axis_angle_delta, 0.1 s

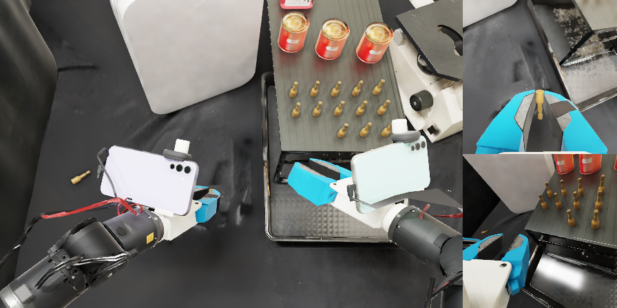R 311 -157 217, 66 50 -57, 32 -87 -38, 26. L 282 10 154, 49 -41 -77, -34 -90 26, 10. Camera 47 -20 886, 40 -1 -92, 1 -100 2

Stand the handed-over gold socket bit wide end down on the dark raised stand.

right position: -1.4 2.6 -0.3; rotation: 0.73 0.39 0.57 5.1; gripper: 2.7
left position: -0.3 -2.0 0.5; rotation: -0.79 0.29 0.54 19.0; gripper: 0.0
